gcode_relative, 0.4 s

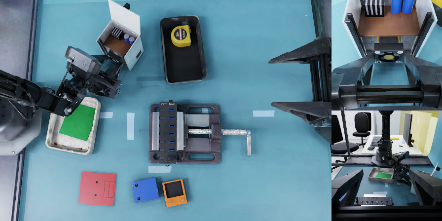R 2 -181 322, 0 100 3, 100 0 3, 70. L 159 178 36, 73 -46 -50, -53 -85 0, 39. Camera -152 4 806, 22 3 -98, 0 -100 -3

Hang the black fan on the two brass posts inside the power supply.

T2 G91 G1 X5.0 Y-4.2 Z1.1 A0.0 B0.0 C0.0 S24.4
